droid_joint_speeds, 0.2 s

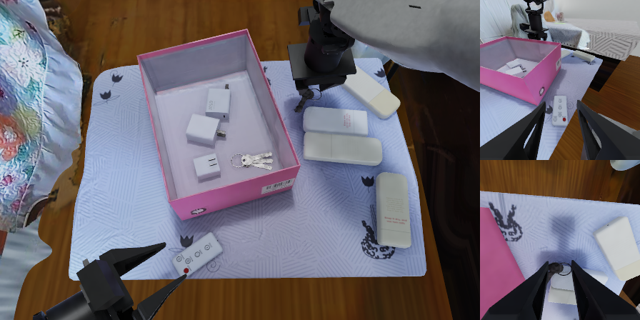R joints -46 -25 72 48 -103 -49 -38, 664 -208 42, 8 -2 -100, -6 -100 1, 37. L joints -9 39 -38 -92 17 -10 24, 380 72 91, 43 -83 -35, -89 -46 0, 50. Torso joints -163. Base. Camera 320 -25 551, 39 -5 -92, -16 -99 -1

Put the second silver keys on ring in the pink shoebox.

[0.00, 0.00, -0.01, 0.01, 0.00, 0.00, 0.00, 1.00, 0.00, 0.00, 0.00, 0.00, 0.00, 0.00, 0.00, 0.42, 0.000, 0.000, 0.000, 0.00]
